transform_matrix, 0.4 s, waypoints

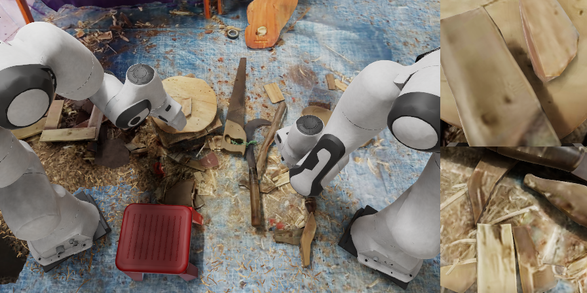R 218 -211 74, -1 0 -100, 91 40 -1, 64. L 344 230 151, 14 -3 -99, -49 -87 -4, 45. Camera -234 14 1115, 45 1 -90, 5 -100 1
right matrix: -0.403 0.915 -0.010 0.218 0.915 0.403 -0.002 -0.211 0.002 -0.010 -1.000 0.074; gripper: 0.064
left matrix: 0.861 -0.490 0.136 0.344 -0.491 -0.871 -0.028 0.230 0.132 -0.043 -0.990 0.151; gripper: 0.045

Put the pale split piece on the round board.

right matrix: -0.419 0.908 -0.011 0.212 0.908 0.419 -0.003 -0.209 0.002 -0.011 -1.000 0.065
left matrix: 0.861 -0.490 0.135 0.345 -0.492 -0.870 -0.025 0.231 0.129 -0.045 -0.991 0.145; gripper: 0.039
